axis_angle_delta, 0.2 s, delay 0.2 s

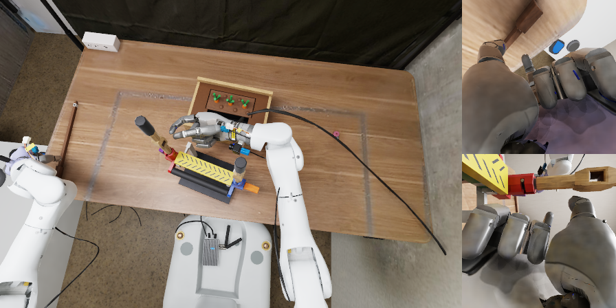R 549 127 265, -59 79 14, -49 -50 72, 32, tips -64 -139 231, -60 -180 231, -30 -142 132, -10 -145 128, 10 -152 121. L 487 602 66, 3 -7 -100, 2 100 -7, 31, tips -56 152 215, -55 193 217, -24 158 120, -4 160 116, 15 166 107. Camera 337 -46 882, 26 2 -96, 8 -100 0

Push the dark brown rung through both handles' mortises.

right position: 0.0 0.0 0.0; rotation: -0.50 -0.76 0.42 0.1; gripper: 3.5; thumb: 0.0 0.0 0.0; index: 0.0 0.0 0.0; ring: 0.0 0.0 0.0; little: 0.0 0.0 0.0
left position: -3.4 0.2 -1.3; rotation: 0.71 0.35 0.61 9.0; gripper: 3.3; index: 0.0 -0.1 0.0; ring: 0.0 0.0 0.0; little: 0.0 0.0 0.0
